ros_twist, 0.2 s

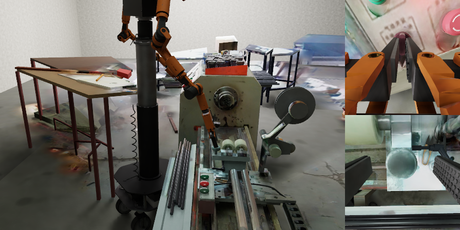R 12 -745 273, 25 -21 -94, -64 -77 1, 73. L 499 273 335, 56 -43 -71, -80 -52 -30, 8. Base. Camera -1004 -1879 988, 51 79 -34, 84 -54 0

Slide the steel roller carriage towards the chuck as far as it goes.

right_twist: {linear: {x: 0.012, y: -0.010, z: -0.054}, angular: {x: 0.00, y: 0.00, z: 0.01}}
right_gripper: {position: 0.073}
left_twist: {linear: {x: 0.000, y: 0.000, z: 0.000}, angular: {x: 0.23, y: -0.17, z: -0.32}}
left_gripper: {position: 0.000}
cmd_vel: {linear: {x: 0.000, y: 0.000}, angular: {z: 0.00}}
